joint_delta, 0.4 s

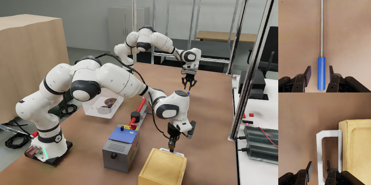R joints -5 46 30 -90 -26 127 36, 643 -304 69, -1 0 -100, -5 -100 0, 36. L joints -51 54 61 -103 -69 107 142, 610 478 77, -7 -30 -95, -98 21 0, 42. Camera 767 -1175 890, -31 83 -47, 94 35 0

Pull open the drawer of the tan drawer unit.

R510527487507487521508501 L500500500500500500500499
